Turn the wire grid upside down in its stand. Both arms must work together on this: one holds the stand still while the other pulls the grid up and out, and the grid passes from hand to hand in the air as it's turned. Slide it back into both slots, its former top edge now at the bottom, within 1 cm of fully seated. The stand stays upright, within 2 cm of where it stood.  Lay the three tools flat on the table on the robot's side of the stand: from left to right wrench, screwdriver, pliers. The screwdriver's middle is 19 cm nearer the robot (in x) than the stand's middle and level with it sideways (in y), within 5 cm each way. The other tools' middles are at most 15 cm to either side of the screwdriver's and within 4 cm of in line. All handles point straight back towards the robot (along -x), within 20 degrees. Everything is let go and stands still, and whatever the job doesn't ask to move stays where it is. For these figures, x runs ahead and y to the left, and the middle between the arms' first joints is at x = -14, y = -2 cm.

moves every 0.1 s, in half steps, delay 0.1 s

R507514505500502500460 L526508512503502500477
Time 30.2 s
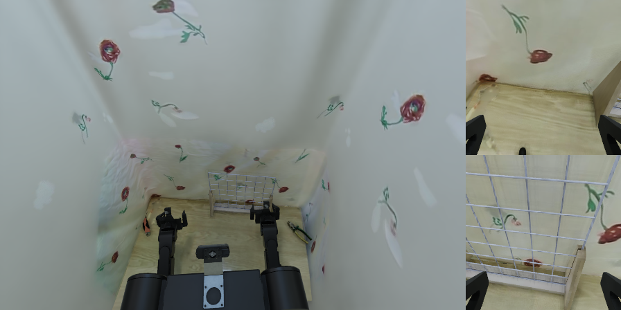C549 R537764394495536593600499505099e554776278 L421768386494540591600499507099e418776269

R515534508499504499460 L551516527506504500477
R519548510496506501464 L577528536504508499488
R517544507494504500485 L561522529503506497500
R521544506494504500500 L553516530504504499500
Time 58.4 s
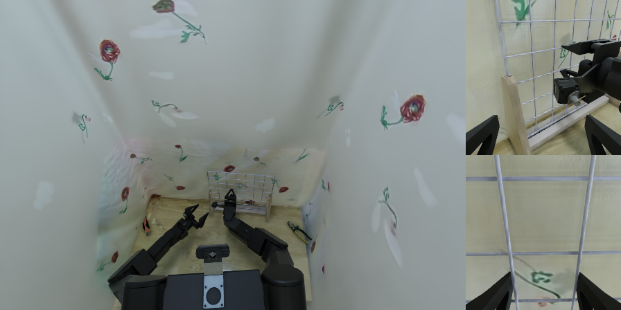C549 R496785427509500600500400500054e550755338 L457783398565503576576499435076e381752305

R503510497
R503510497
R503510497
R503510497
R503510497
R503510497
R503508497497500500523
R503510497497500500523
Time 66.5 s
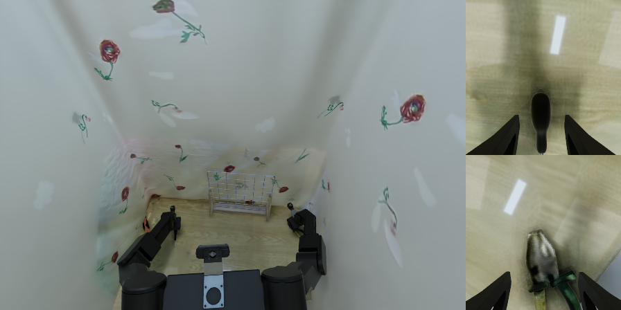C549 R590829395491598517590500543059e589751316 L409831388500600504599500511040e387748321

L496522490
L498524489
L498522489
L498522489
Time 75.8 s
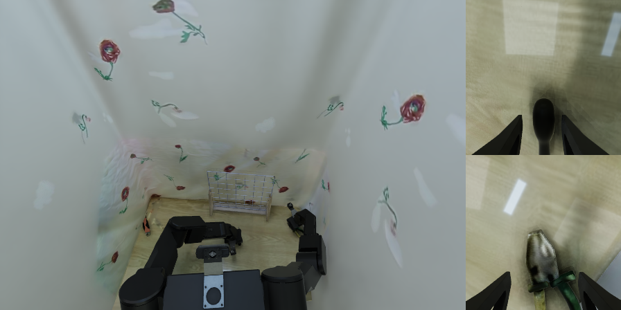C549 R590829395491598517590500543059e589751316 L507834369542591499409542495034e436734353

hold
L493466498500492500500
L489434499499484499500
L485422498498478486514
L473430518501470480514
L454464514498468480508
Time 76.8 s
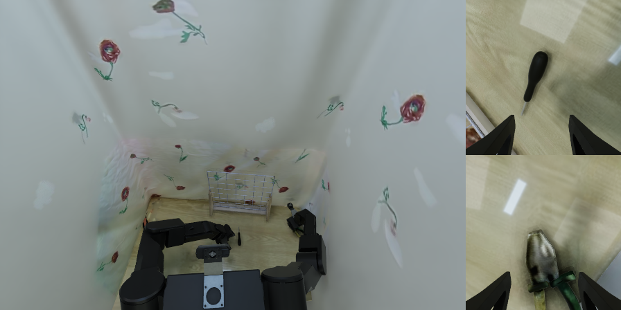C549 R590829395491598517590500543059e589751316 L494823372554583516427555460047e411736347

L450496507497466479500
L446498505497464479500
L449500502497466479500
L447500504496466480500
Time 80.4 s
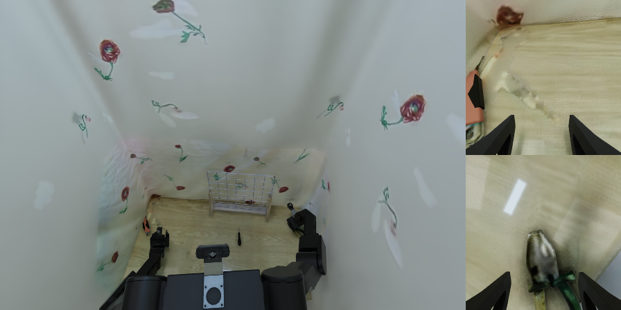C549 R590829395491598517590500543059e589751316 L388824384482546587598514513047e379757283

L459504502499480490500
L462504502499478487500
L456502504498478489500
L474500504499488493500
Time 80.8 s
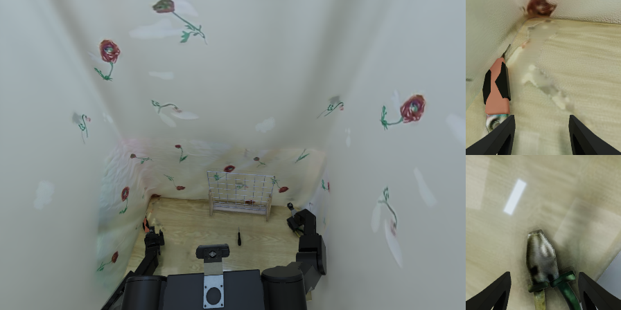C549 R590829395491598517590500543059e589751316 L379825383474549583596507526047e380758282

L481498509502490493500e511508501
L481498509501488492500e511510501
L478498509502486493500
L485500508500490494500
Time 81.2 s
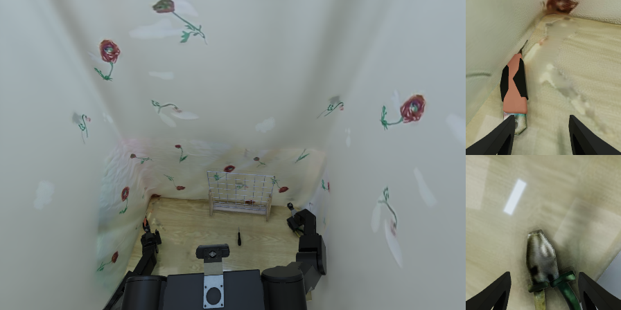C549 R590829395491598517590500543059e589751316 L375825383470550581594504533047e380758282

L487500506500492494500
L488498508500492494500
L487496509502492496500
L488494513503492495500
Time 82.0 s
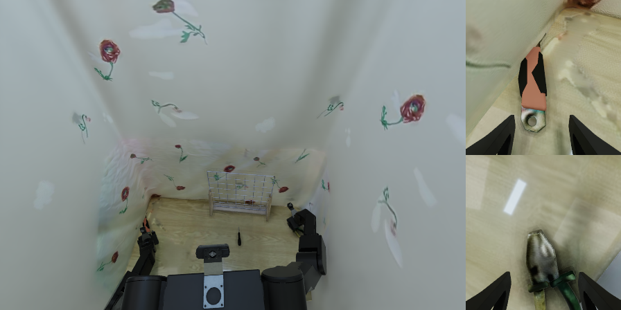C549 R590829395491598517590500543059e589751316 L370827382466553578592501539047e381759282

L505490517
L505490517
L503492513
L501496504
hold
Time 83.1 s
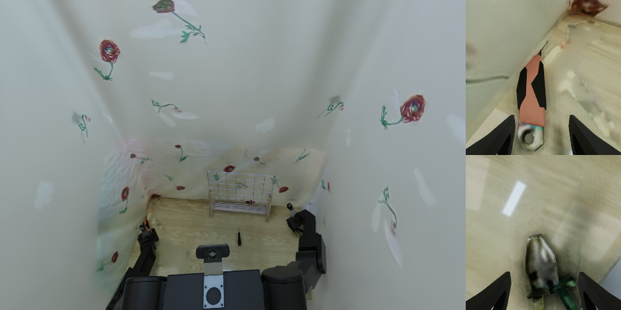C549 R590831395491598518589500546059e589751318 L367827387463551577590499544047e383759287

R496520496 L481526503497494500500
R495520497 L481526506497494500500
R495516497 L486516505
R495516497 L492516499
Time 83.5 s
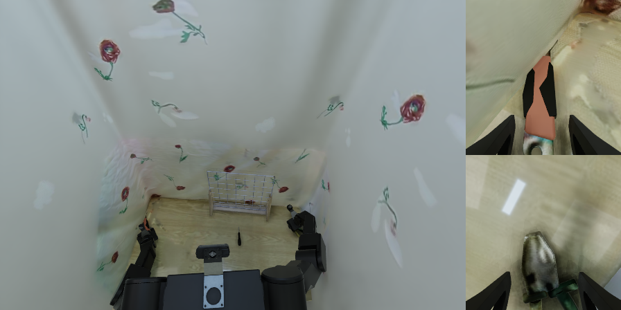C549 R591833395491598518589499546059e589750319 L365831388460552576589500546047e384760290

R493516498 L496518496
R492518497 L499520499
R489518496 L500518500
R487518498 L497518500
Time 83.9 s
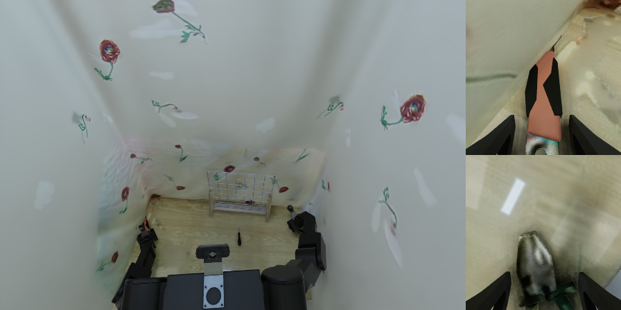C549 R592835395492598518589499545059e589749321 L364834388460552576588500547047e386760292

R486516499 L499514499
R483512499499498501460 L499510496497498500460
R480510499499498501460 L501504499500500500460
R482510497499498501460 L503502500500500500467
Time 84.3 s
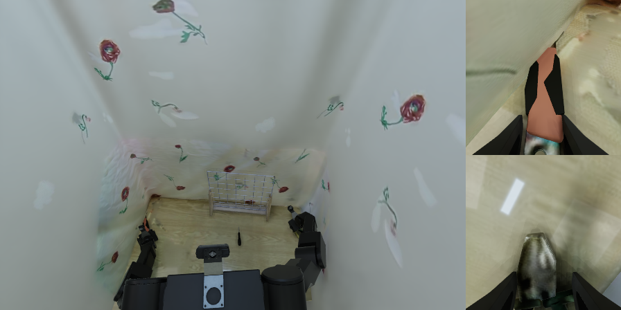C549 R593836395492598518589499545041e588748322 L363835388459552575588500547032e386760294

R482510497499498501467 L501502499500500500471
R482510497499498501467 L503502500500500500471
R482510497499498501467 L501502499500500500471
R483510496
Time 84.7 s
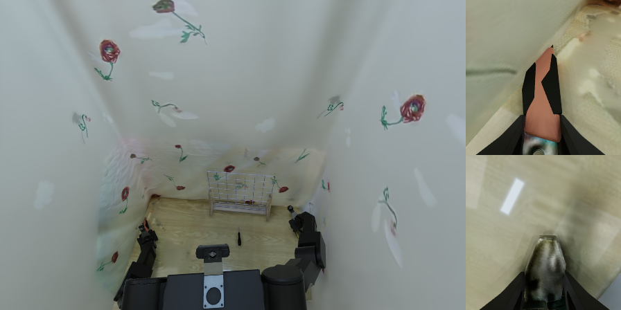C549 R592836395492598518589499545034e588749321 L363835388459551575588500548030e386761293

R483510496
R483510496
R483510496
R483510496
R483510496
R483510496
R483510496
R470504497497506503490 L515498481
R458500497497514503490 L531492462499502499490
R446492497502518506490 L551488449501508499490
R451484493505518503490 L556482448501508499490
R457472485507516502490 L559478456500510500490
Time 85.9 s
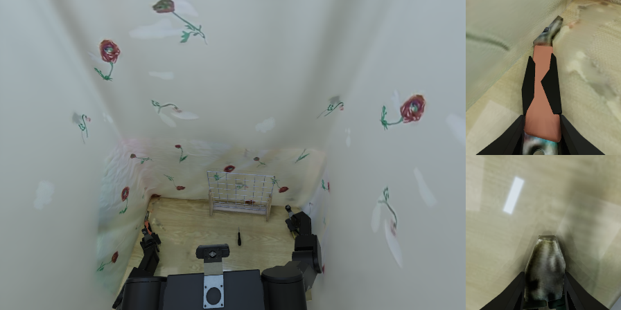C549 R586836393495599515594499533034e584755315 L372835380460553575588499547030e387762285

R459460483508514503490 L564472467503512500490
R469458490508510503490 L558470478504512502490
R469462490508508503490 L556464482505510503490
R467466481507510502490 L562456485507510502490
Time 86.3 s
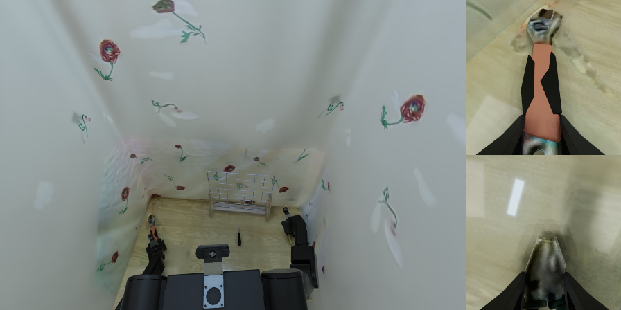C549 R580831388497599516597499524034e581762304 L382833373464555575590501543030e388764276

R462468478507508502490 L567456486507512502490
R458480468505506503490 L572456485507514502490
R459482469505504503490 L575456485507512499490
R461482468505504503490 L577452485507512499490e515508463
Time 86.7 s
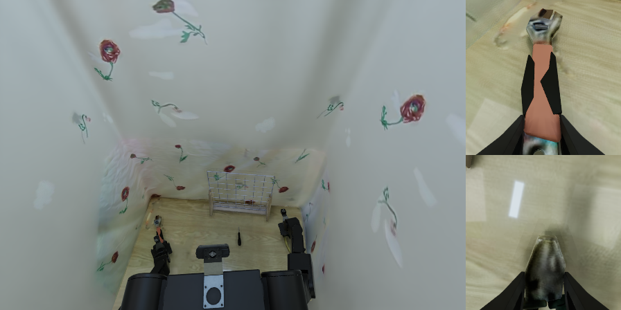C549 R574828382497599517598499519034e577766297 L394829369468554578593501537030e389764271

R471486480505502503490 L557462492506510498490
R473488478 L555468489506508498490
R472486471504504499490 L554468482504510502490
R463488464 L568466474506514500490
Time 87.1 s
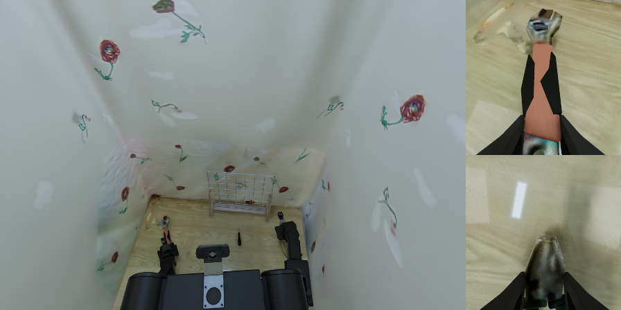C549 R569827377497598518598500518034e574769291 L404826366472554579594501533030e391765267

R468494472 L558474481506512498490
R470490481503502500490 L556474482506510498490
R466486482e490506477 L555470481507510502490
R446484484505502503490e483508475 L571470475506514500490
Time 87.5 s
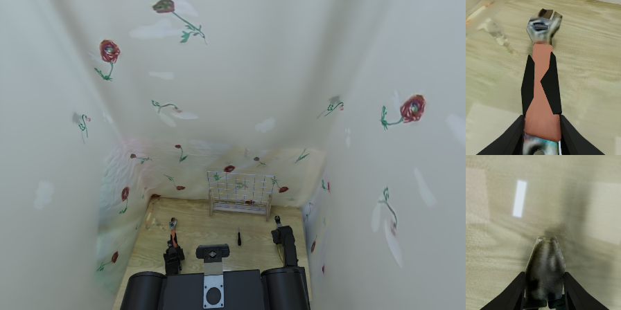C549 R563827372498598519599499514034e570771285 L416823361478554582597501525030e393766264

R459494480 L558480478503512497490
R458494495 L556478482504510499490
R457490509503502500490 L558474487506508500490e524510482
R444488515 L579474484506512498490e532512482
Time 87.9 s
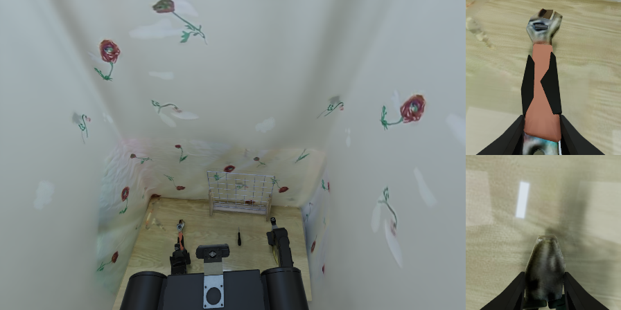C549 R555827369499598517599499513034e567772283 L426822357483554582598503519030e396767261

R454488514504500502490 L563480484504508496490
R461482529 L554484492504508499490
R466478543506504500490 L555482502506506500490
R454480554507504502490 L576486502504508499490
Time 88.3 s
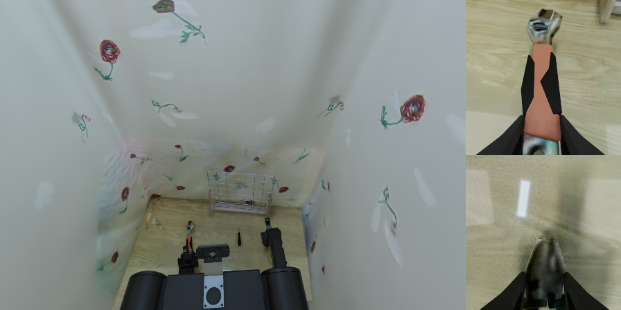C549 R548828370499599517599499512034e562774284 L438822354488554583599501514030e401769260

R462488536e485502534 L559488504504506499490
R467496529e491500532 L551490516506504500490
R470500529499500501490 L548490527505502503490
R465494545500502500490 L570492531506504500490
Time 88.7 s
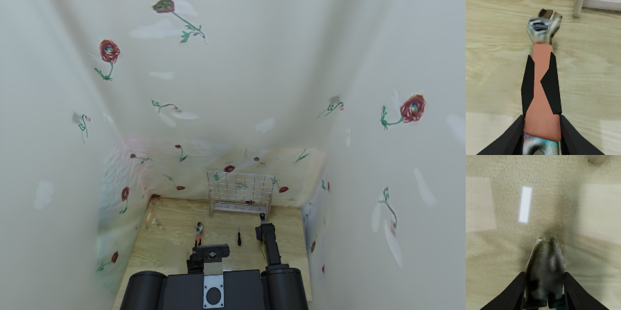C549 R541827377499598518600500510034e558774291 L451824354491556583599501510030e409772262

R466490538 L555488523507504499490
R471500528 L548494521506502500490
R482514522501502501490 L548498527505502503490
R481516524 L567496534507504502490
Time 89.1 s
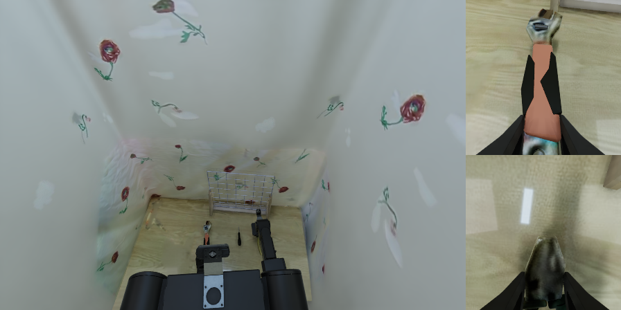C549 R536827382499598519600500509034e554774296 L463825356493555583600500509030e417775266

R480508520 L555492526506504500490e547510517
R486510520 L533504516e538506507
R492516518 L513518512
R490516516 L509524510
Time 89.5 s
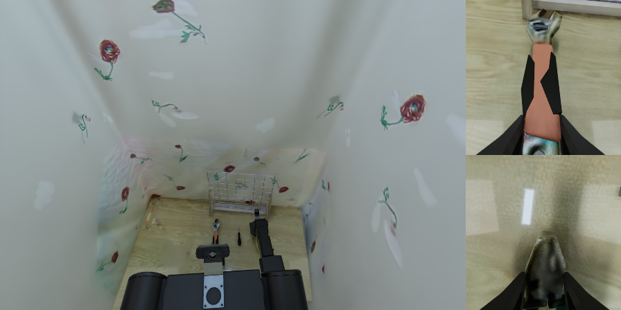C549 R534831385498598519600500509034e553774299 L474827358496553585600499506030e426777269

R491510511 L503516513
R492508509 L499508514
R493506514 L497502518506498500490
R495504515 L498504515
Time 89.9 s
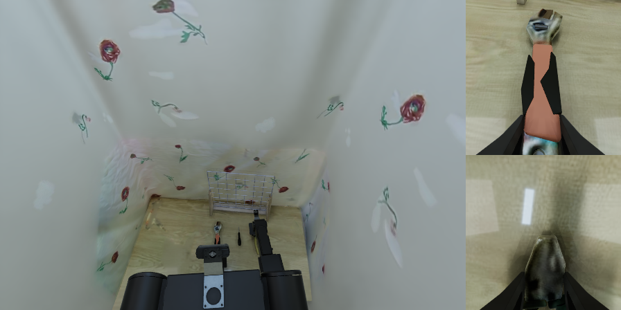C549 R533834385498598519600500509034e552774300 L475832357495554584600501505030e429777270

R492502515 L498504513
R493502514 L496502514
R492504512 L495502515
R494504511 L496502517
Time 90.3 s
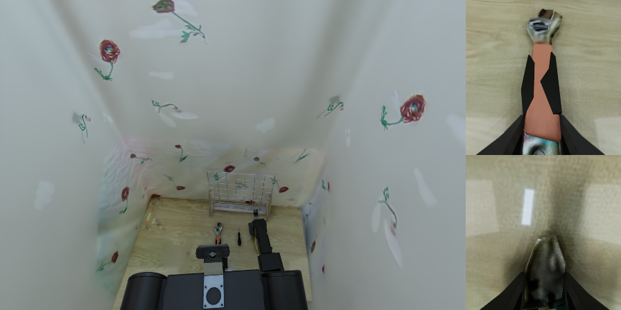C549 R533836386498598519600500509034e552774302 L476835357495554584600501505030e431778271

R495502510 L496500514
R495502507 L493496514e495500515
R496502504 L491494511e491500514
R494502502 L491494511
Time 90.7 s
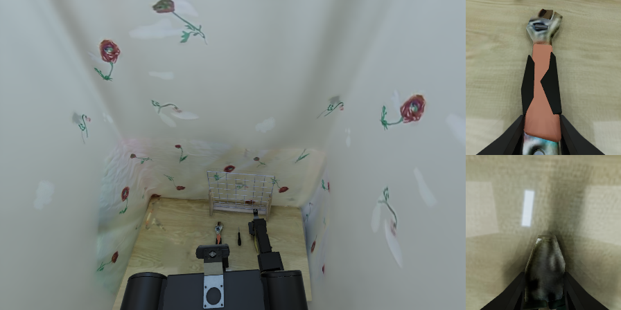C549 R533836388498598520600500509034e551774303 L478835359495554584600499507030e432778272

R496502501 L491494508
R496502501 L491494508
R496502501 L491494508
R494502500 L490496506
L490498506
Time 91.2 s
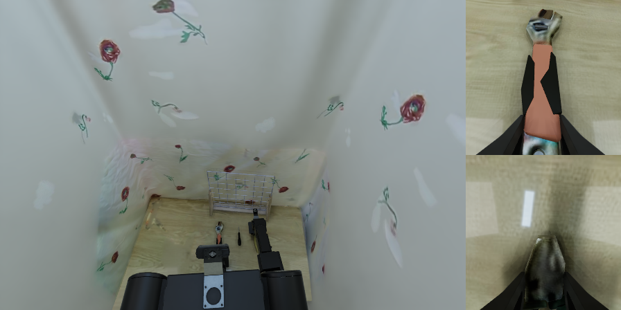C549 R532836388498598520600500509033e551773303 L478835359495553584600499506030e431778273

L493498504
R497502497
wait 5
R499502499500500500516 L500500500500500500516
R499502499500500500516 L500500500501500499516
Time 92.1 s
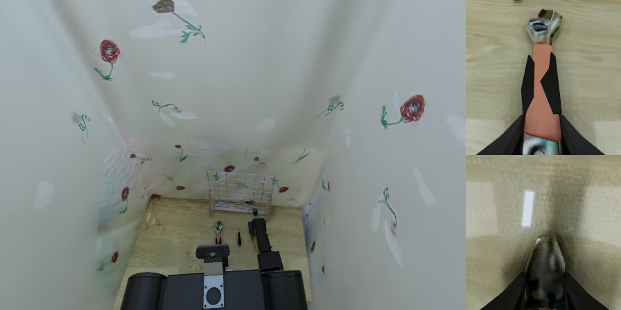C549 R532836388498598520600500508034e551773303 L477835359495553585600500506030e431778273

R499502499500500500515 L500500500500500500515
R506498500 L497504497
R511498501
R510498502
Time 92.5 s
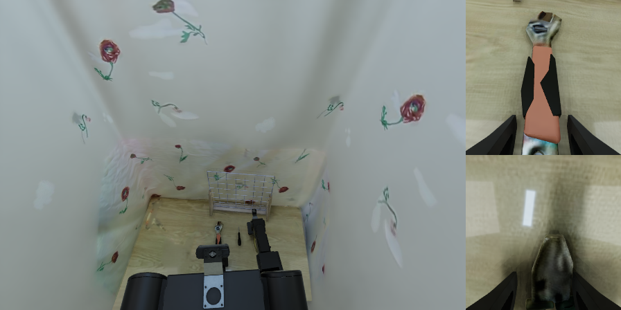C549 R531836388498598519600501509048e550774303 L477835359495553585600500506044e430778273

R510496502
R508464501 L500478494
R506434498 L502454490
R514410498518502500500 L502432493
R529410485528502502500 L503434492
R546430465533502501500 L489436502497502497500
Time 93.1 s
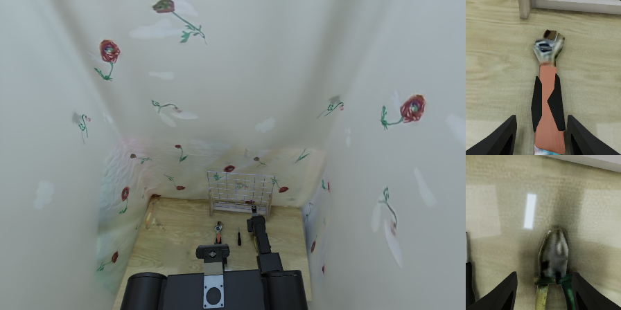C549 R531822387497596526600501509048e552774297 L475824361494553585600501507044e426777273

R552440462538504501500 L476436516495502497500
R545440463540504502500 L465428533
R542440460537502502500 L464422547503500497500
R543440462538502501500 L466422552500500497500
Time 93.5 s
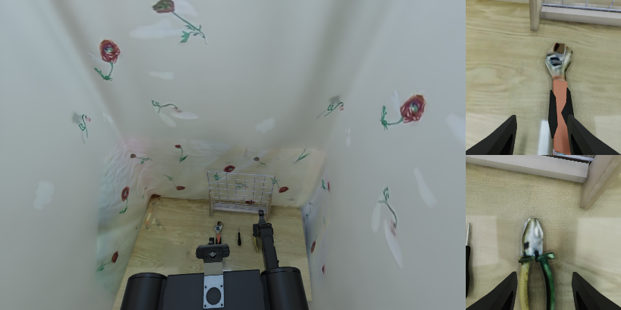C549 R539812380496586550600500507048e557775279 L468815364494558581600501506044e419776276

R546440462538502501500 L466426549500500497500
R530464471520502501500 L478450533
R519484486 L489474515
R504490502 L501496499
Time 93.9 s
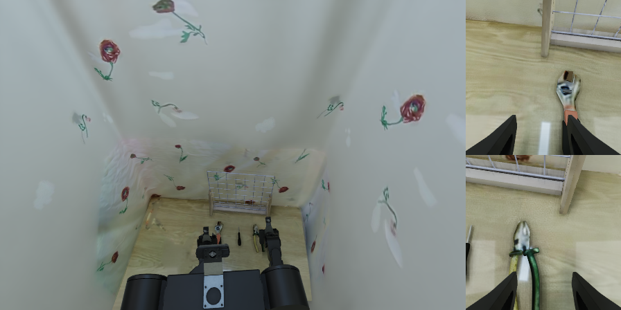C549 R544806375496578563600500506048e560774267 L463806371495558581600500506044e413775281

R504488504 L502500496
R504490504 L502500496
R505492503 L502500496
R504494502
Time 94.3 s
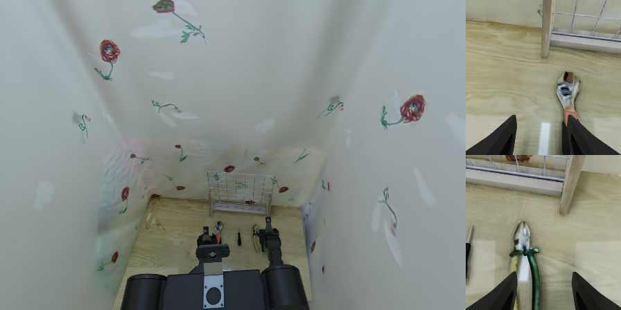C549 R544806375496577563600500506048e560774267 L463805371495558581600500506044e413775281

R503496503
hold
hold
hold
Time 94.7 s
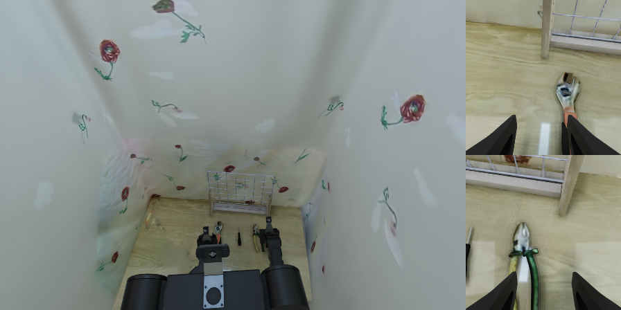C549 R544805375496577564600500506048e561773267 L463805371495558581600499506044e413775281

hold
hold
hold
hold
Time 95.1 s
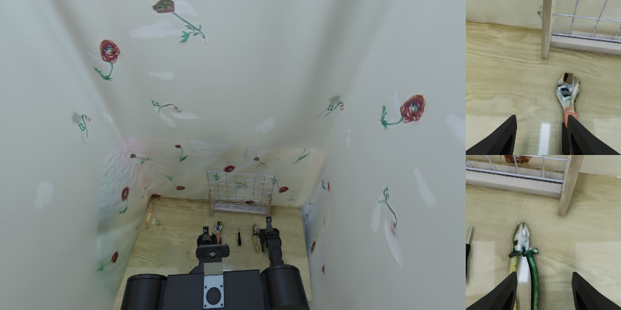C549 R544805375496577564600500506048e561773267 L463805371495558581600499506044e413775281

hold
hold
hold
hold
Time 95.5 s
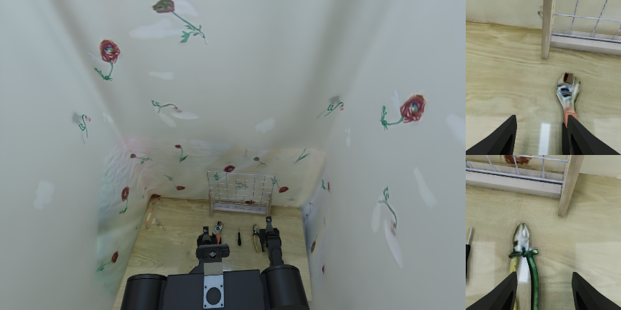C549 R544805375496577564600500506048e561773267 L463805371495558581600499506044e413775281

hold
hold
hold
hold
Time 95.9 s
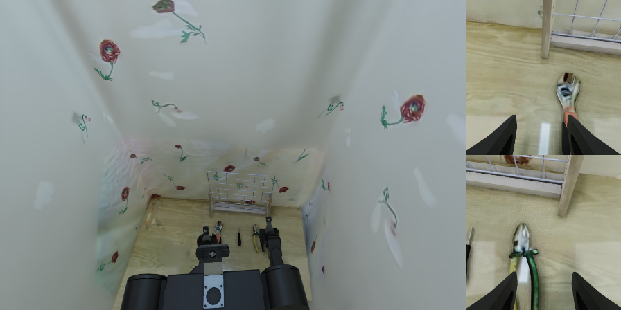C549 R544805375496577564600500506048e561773267 L463805371495558581600499506044e413775281

done
